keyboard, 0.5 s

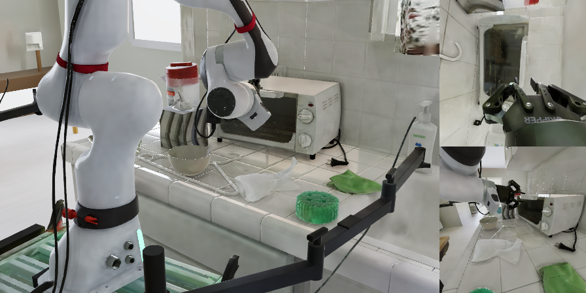R 111 327 1431, 32 17 93, 5 -99 16, 42. Camera 529, 0 32 95, 100 1 0

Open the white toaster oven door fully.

> d17 w26 q1 x1
